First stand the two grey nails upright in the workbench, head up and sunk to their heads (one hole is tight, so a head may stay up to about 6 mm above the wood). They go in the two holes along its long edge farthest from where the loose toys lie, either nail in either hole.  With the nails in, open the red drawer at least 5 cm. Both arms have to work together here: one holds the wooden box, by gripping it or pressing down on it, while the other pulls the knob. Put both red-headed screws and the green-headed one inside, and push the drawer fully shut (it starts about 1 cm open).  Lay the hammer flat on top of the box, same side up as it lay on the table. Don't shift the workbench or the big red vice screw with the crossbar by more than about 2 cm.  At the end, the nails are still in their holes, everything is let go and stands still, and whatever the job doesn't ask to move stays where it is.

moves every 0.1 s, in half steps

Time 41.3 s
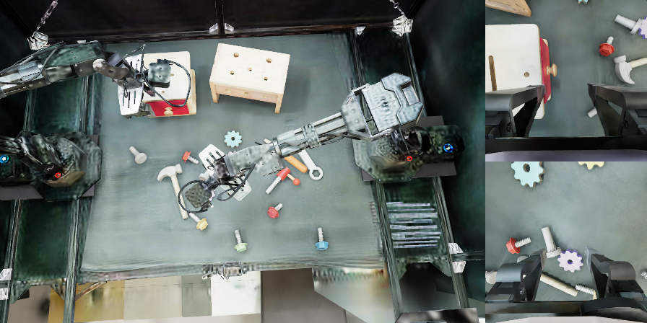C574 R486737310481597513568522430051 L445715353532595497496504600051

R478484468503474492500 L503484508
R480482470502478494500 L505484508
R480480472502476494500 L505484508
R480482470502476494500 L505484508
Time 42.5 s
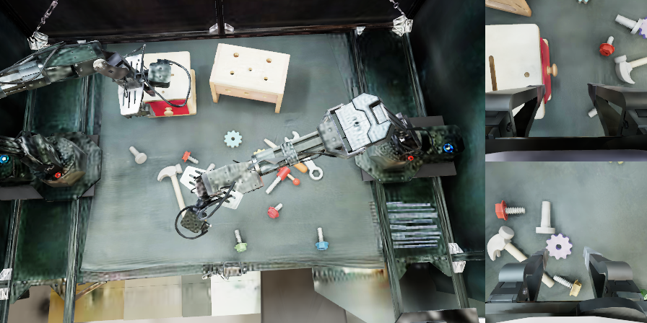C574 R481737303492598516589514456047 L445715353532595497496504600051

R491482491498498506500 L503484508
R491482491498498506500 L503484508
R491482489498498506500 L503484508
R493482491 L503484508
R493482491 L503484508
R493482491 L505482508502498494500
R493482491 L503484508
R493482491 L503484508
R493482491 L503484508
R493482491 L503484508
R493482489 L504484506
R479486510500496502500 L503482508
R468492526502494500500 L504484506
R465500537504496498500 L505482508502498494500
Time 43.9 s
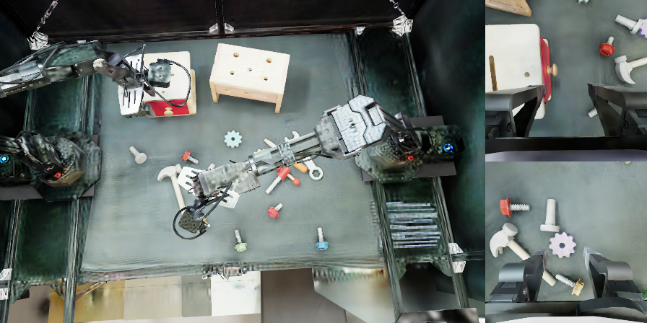C574 R479737304492598516590514459047 L445715353532595497496504600051

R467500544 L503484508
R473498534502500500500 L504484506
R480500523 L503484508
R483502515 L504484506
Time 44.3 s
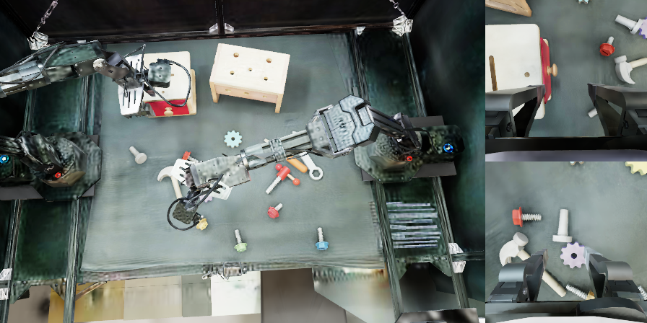C574 R476738309494598518590513459047 L445715353532595497496504600051

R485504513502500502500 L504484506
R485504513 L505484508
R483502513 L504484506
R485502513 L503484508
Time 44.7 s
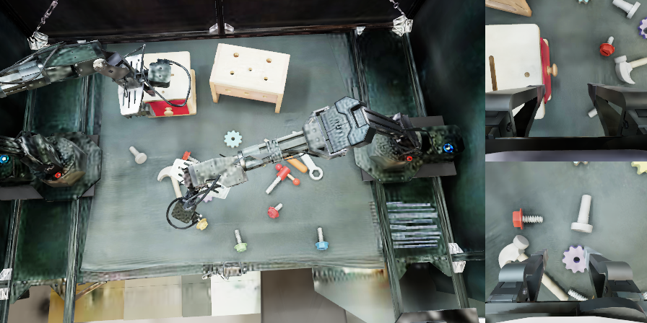C574 R474741311494598519590513459047 L445715353532595497496504600051

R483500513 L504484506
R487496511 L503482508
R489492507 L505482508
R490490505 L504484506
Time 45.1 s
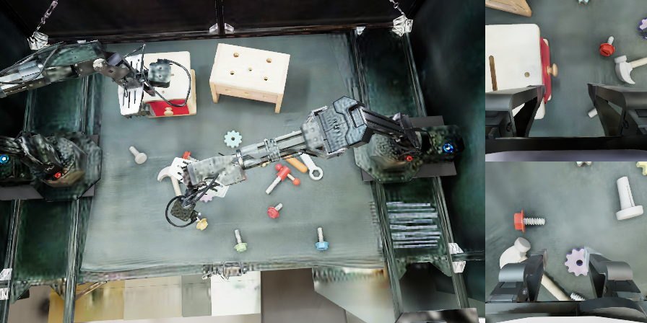C574 R474742312494598519590514459047 L445715353532595497496504600051

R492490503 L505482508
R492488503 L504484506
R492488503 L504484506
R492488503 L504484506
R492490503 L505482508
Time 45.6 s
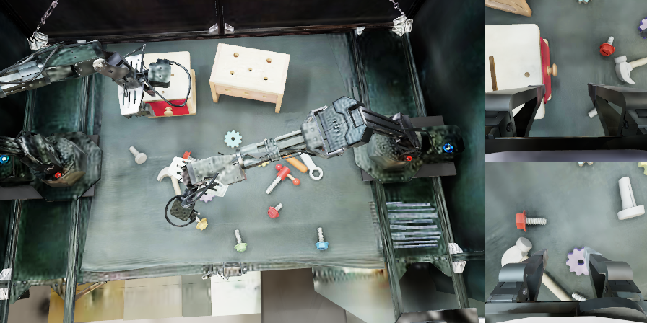C574 R473742312493598519590514459047 L445715353532595497496504600051

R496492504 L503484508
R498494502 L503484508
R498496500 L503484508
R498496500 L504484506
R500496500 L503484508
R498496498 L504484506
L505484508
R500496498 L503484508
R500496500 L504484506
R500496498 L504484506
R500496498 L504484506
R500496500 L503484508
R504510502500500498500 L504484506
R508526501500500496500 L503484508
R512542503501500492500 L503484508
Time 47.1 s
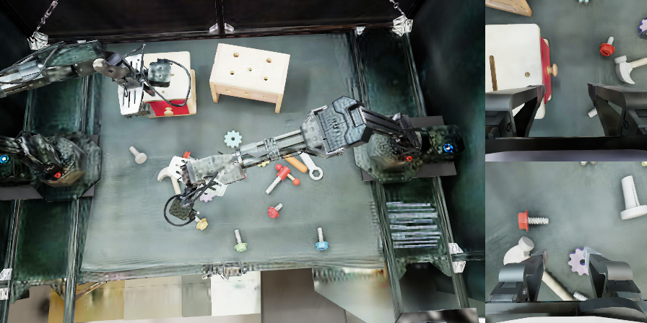C574 R472743312493598519590514459047 L445715353532595497495504600051

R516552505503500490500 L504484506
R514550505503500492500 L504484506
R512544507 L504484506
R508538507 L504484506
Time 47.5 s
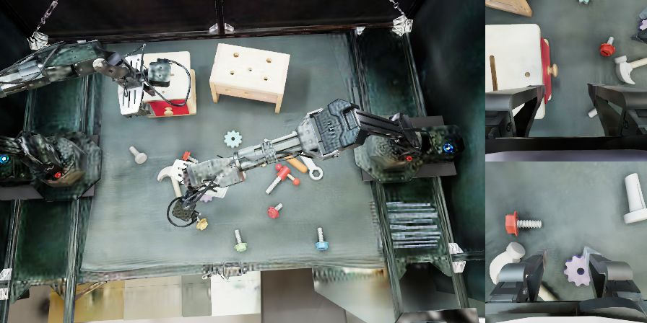C574 R473749312495598520591512460047 L445715353532595497495504600051

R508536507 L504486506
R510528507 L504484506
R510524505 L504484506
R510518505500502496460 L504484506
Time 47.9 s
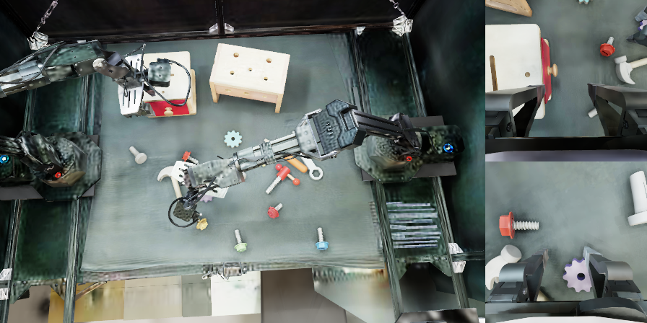C574 R473752313495598520591512460041 L445715353532595497495504600051

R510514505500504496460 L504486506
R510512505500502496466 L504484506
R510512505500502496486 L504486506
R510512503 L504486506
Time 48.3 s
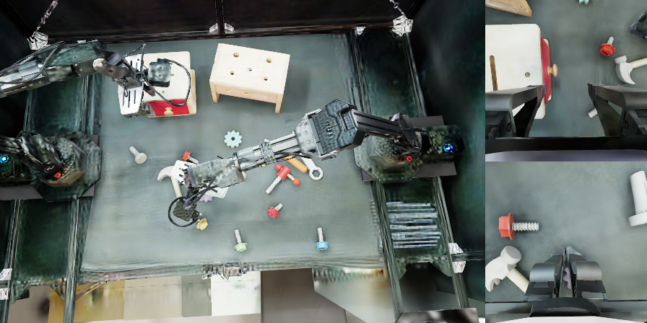C574 R473752313496598520591512460000 L445715353532595497495504600051

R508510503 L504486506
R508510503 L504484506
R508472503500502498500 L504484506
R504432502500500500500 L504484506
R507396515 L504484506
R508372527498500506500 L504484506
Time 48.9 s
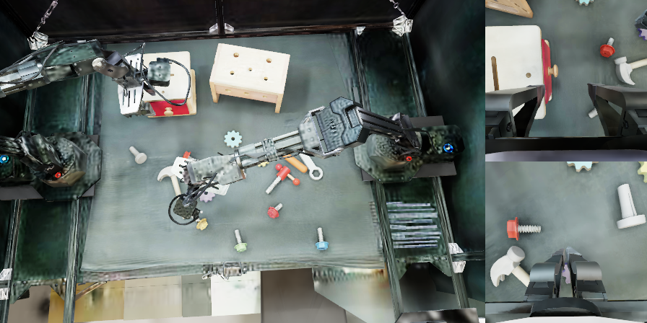C574 R475744314498598520591511460000 L445715353533594498495504600051

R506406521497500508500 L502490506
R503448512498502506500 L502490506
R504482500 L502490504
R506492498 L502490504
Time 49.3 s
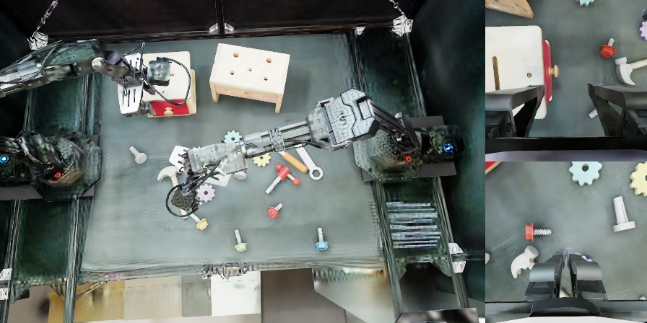C574 R475735317495598520590513459000 L445714354533594498495504600051

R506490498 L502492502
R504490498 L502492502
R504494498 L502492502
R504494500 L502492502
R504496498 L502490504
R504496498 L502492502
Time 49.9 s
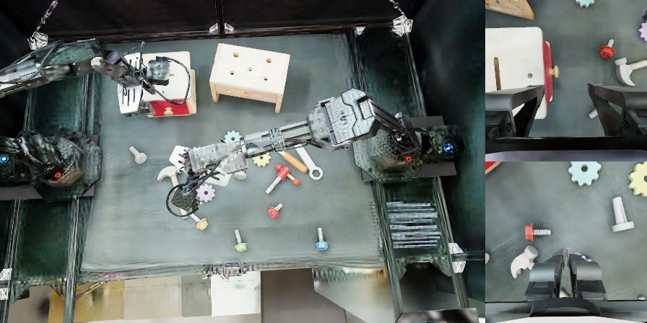C574 R475735317495598519590513459000 L445714354534594498495504600051

R504492498 L500496502
R504494498 L502496502
R502494496
R502494496
R502494498
R502494496
R502494496
R502494498
R502496498
R526496478496490496525
R549498460495482492525
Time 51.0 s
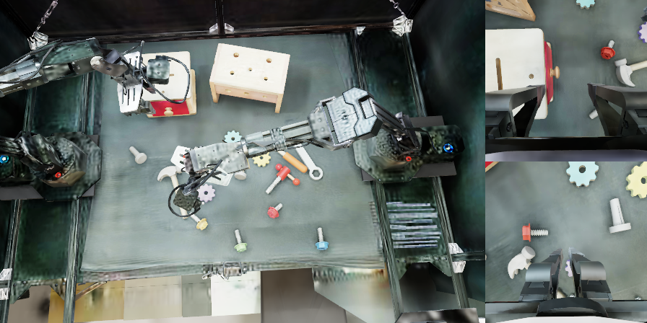C574 R478735316496598519592511461014 L445713354534594499495503600051

R560498450495478492519
R548498455496482494500
R541498461496484494526
R537500467496486494525
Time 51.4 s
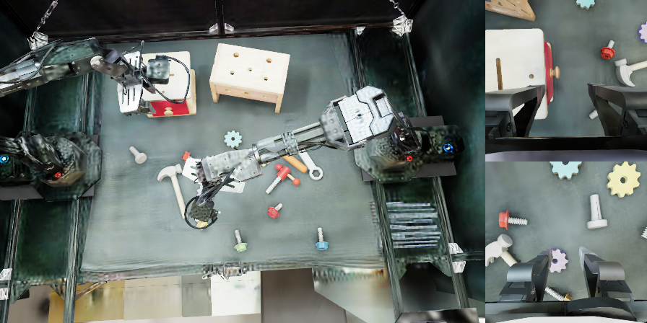C574 R485735310499599516595506471041 L445713354535594499495503600051

R536500471496488494515
R532502472498488496500
R528500476498490496500
R524500480498492496500
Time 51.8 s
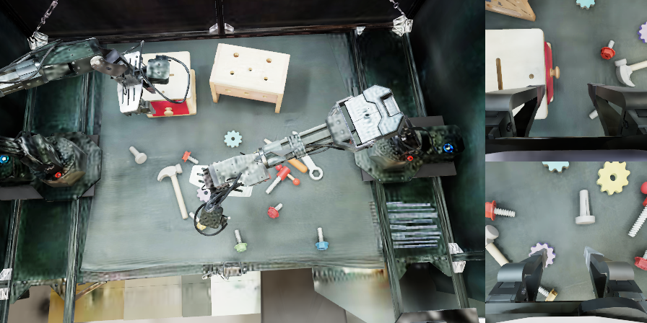C574 R489736306500599515597504476049 L445713354534594499495503600051

R521500482498492498500
R519500483498492498500
R519500483498494496500
R519500481498494496500
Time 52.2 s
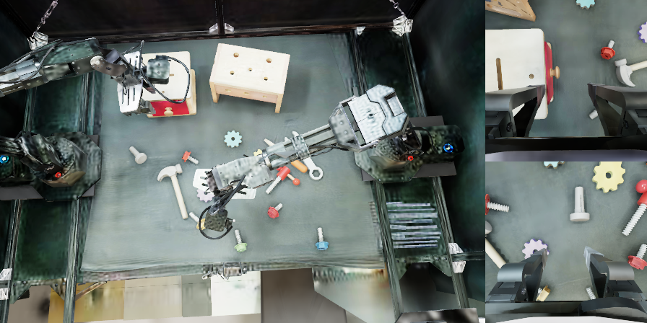C574 R492736304501599514598502479049 L445713354534594499495503600051

R517502485
R511498489
R509498493
R506498494
R506500494
R506500494
R508500495
R508500495
R506500494
R506500494
R506500494
R506500494
R506500494
R506500494
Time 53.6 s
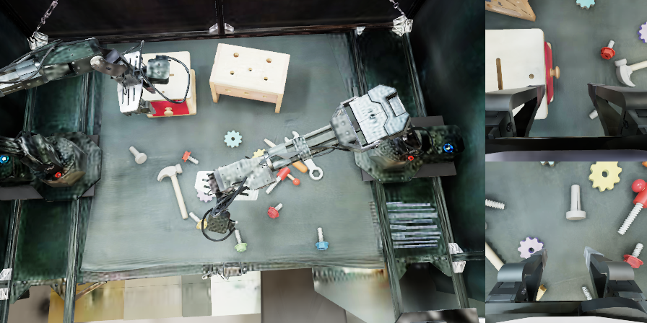C574 R493736303502599514598501480049 L445713354534594499495503600051

R504502496
R504500498
hold
R502500498
hold
R512514523
R527528546
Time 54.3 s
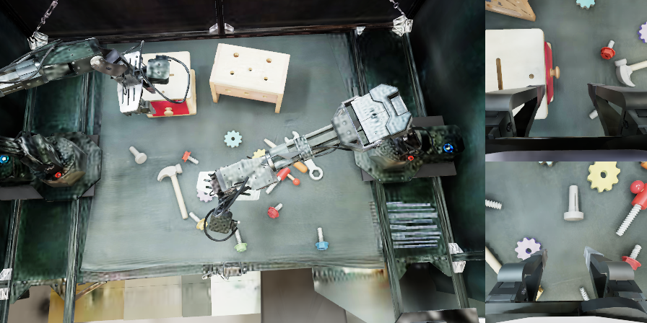C574 R495737304502599514598501482049 L445713354534594499495503600051

R524528548500498500500
R520536554
R520548552
R517560541
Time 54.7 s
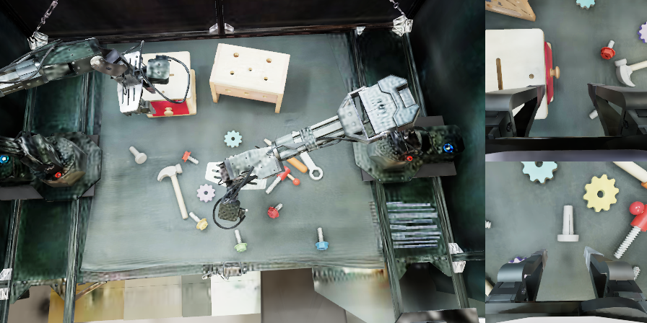C574 R498743312501599513598501482049 L445713354534594499495503600051

R512564531502502498500
R509556519
R511554511502500494500
R511544509502502494500
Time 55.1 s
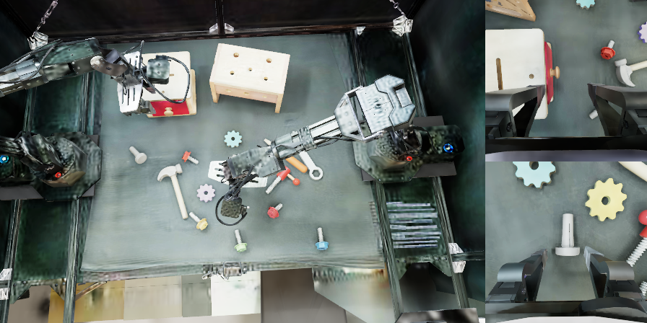C574 R499750314500599514598502483049 L445713354534594499495503600051

R509536509502502494500
R507528509502502494460
R507524509502502494460
R507520509502502494463
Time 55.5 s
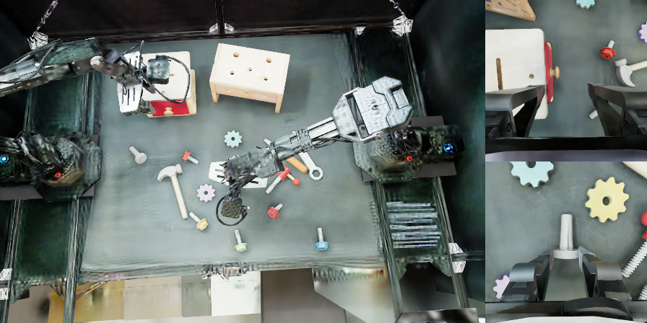C574 R499751314501599514598501483031 L445713354534594499495503600051

R507520511502502494470
R507518509502502496470
R507520509502504496470
R505482508
R502442506500502498490
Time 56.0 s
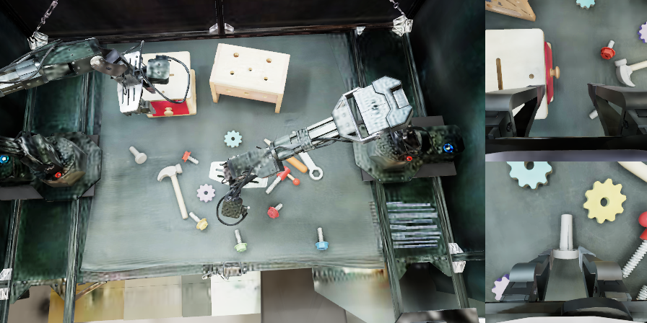C574 R500750315503599515598500482031 L445713354534594499495503600051

R500408520
R496390532
R496426530
R495466518
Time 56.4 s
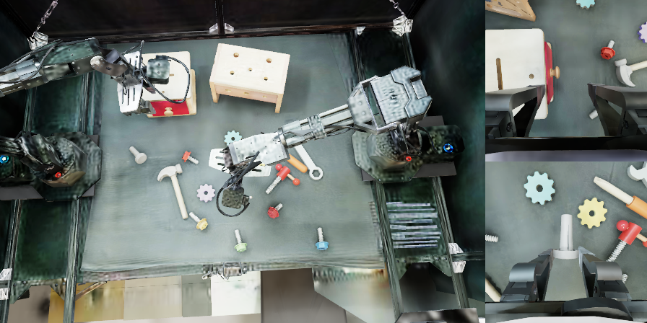C574 R501736318503599514598500482031 L445713354535594499495503600051

R496492506
R494498502
R494498502
R494498502
R494498502
R494498502
R494498502
R494498502
R494498502
R492498501
R494496502
R494498502
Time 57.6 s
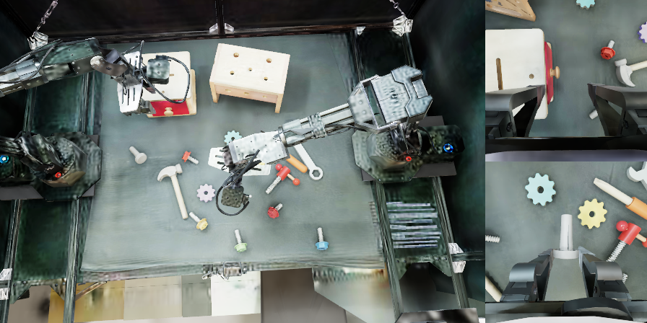C574 R500735318502599514598500482031 L445713354535594499495503600051

R496500502
R496500502
R501484518486510503490 L494508494506514506500
R505472537472520502490 L491516485509526513500
R512462555464528501490 L488524479513534519500
R518464560462530499490 L486530475510538521500
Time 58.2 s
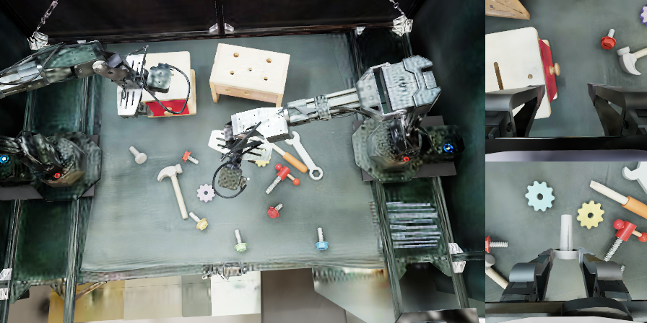C574 R501729324501600498596499472031 L444715353529596500509497600051

R520466554462530499490 L486532475510540523500
R518468548462528501490 L484532477510538523500
R518468548462528503490 L484534477510538525500
R518468548462528505490 L486536479510538523500
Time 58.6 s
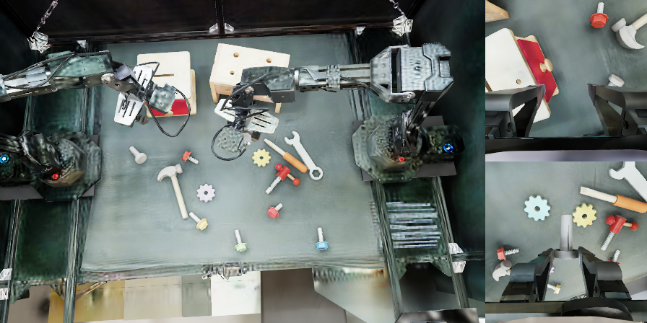C574 R503722334496597476591493458031 L442719349517598501533493594051

R516466547461530507490 L485538481508538525500
R516468549461530509490 L483538481508538527500
R516470549461530511490 L485536483508538527500
R516472549461530511490 L485538483508540527500
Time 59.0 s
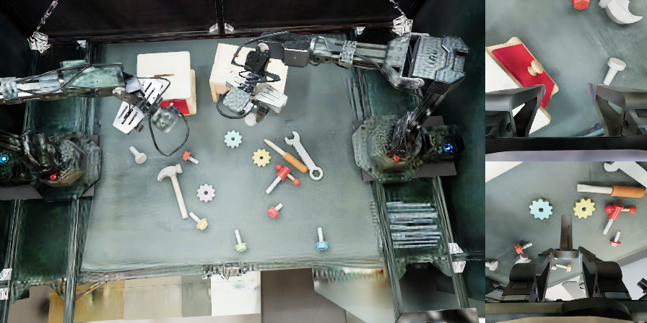C574 R506715343483589457583489445031 L440724346505600504554494584051

R514472549463530513490 L485538487508538529500
R514472549463530515490 L487538487506538529500
R514472549465530517490 L487528491504524520500
R514474551465530517490 L492514495501512510500
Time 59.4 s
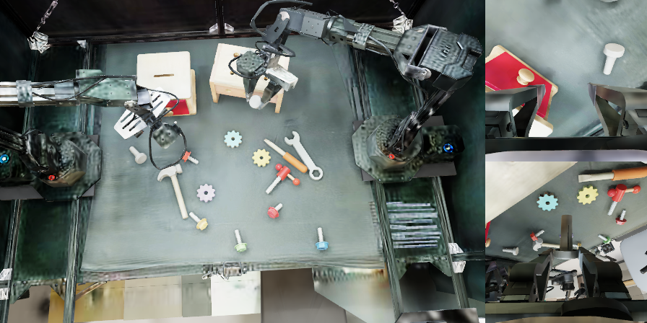C574 R508708352466576445574486435031 L439729345494600507569499572051

R512474551466530520490 L494508498502504506500
R512474551466530520490 L494506496
R514476553466532522490 L494504498
R514476555468532524490 L494506496
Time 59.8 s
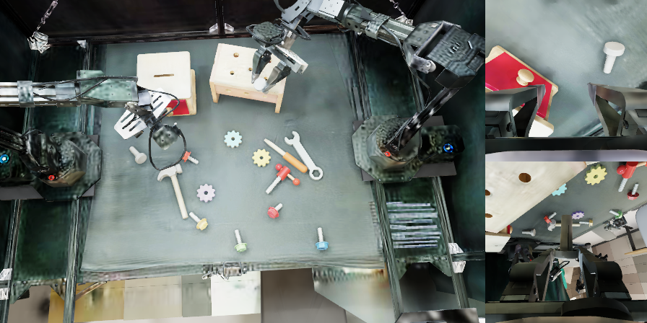C574 R510703362446560441564484425031 L438729345493599508570499571051

R514476557470532524490 L496504496
R512478557470532524490 L496504498
R512478559470532526490 L494506498
R514480559472532526490 L494506496
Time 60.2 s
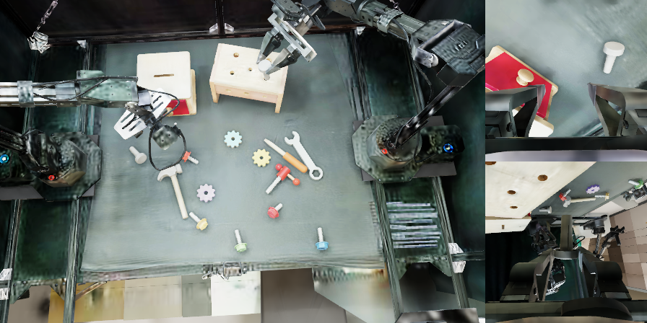C574 R513697372427541445553482417031 L438729345493599508570499571051

R513484561472532526490 L496504498
R513488563472532526490 L496504498
R515504567478526520490 L496506498
R515522567485518515490 L494506496
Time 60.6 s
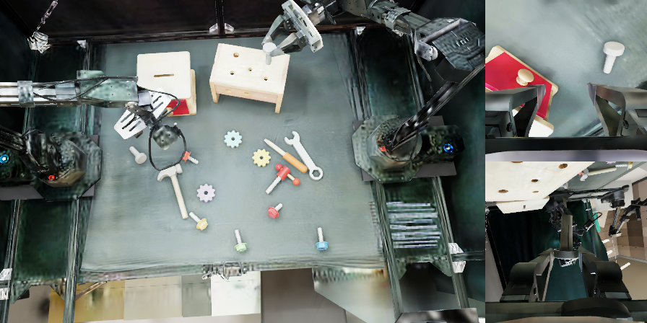C574 R515694383414524455542481411031 L438729345493599508570499571051

R508528549489510507490 L496504496
R507534537490504503490 L496504498
R504536530492502501490 L496504498
R504536530494502500490 L496504498
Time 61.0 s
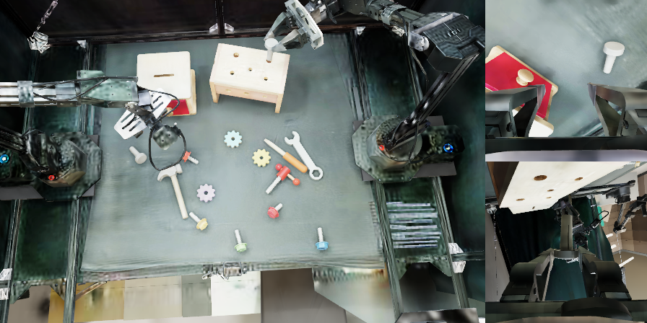C574 R517698388412521456540480410031 L438729345493599508570499571051

R504532528 L496504496
R500524520 L494504498
R501524516 L496504498
R501526512 L494504498
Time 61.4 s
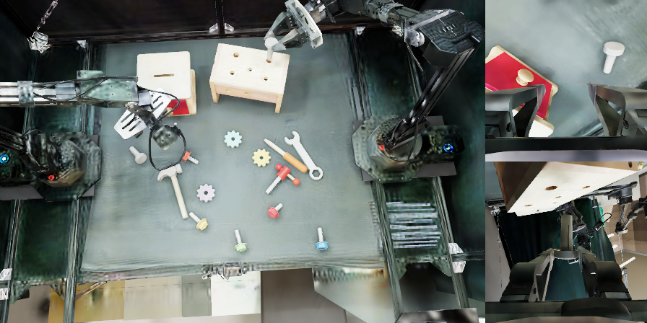C574 R517701390412521457540480410031 L438729345493599508570499571051

R501526514 L496506498
R501528512 L496504498
R501528512 L496504498
R503524512 L496504498
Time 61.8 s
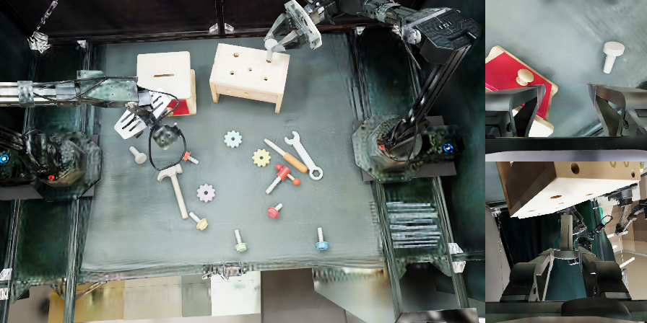C574 R517703391412521457540480410031 L438729345493599508570499571051

R501520510 L494504496
R501514508 L496502498
R502514506 L494504498
R502512506 L496504498
R501512508 L496504498
R501512508 L496504498
R501512508 L496504498
R500512506 L496504498
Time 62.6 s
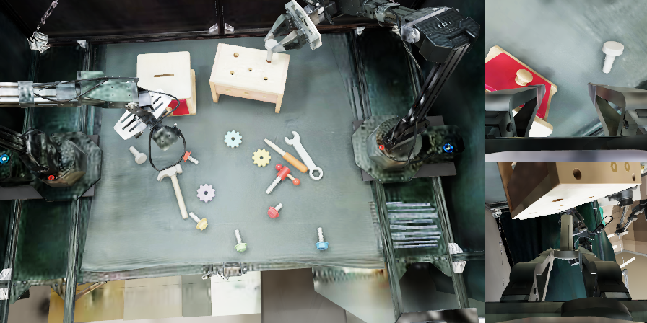C574 R517704392412521457539480410031 L438729344492599508570500571051

R502510506
R502512506
R500512506
R500512506
R500510506
R501512508
R501520508 L490516477
R501528510 L479532454498500500500
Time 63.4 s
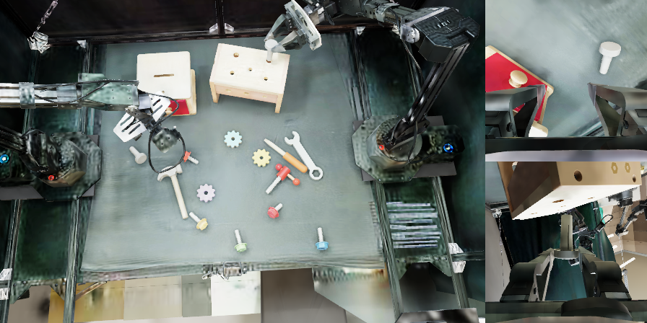C574 R517705392412521457540480410031 L436732342491599508570501572051

R501528510 L482530452
R503530512 L480530448
R503532512 L476534444498498498500
R503528510 L480530450
